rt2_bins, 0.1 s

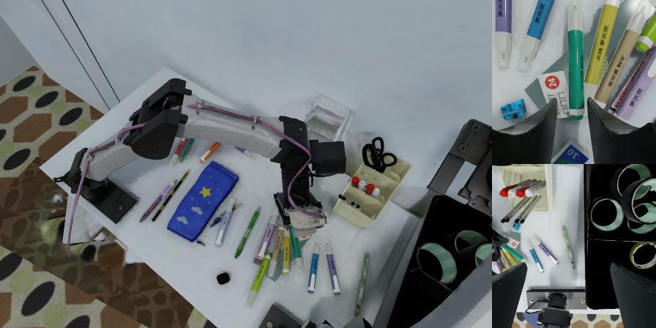R 281 -354 318, 49 -1 -87, 1 -100 1, 87. L 207 -156 34, -49 -47 -74, -69 73 -1, 30. Camera -36 -187 717, 40 28 -87, 58 -82 0

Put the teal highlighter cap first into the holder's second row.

0 128 128 128 128 128 128 0 128 128 128 128 128 128 255
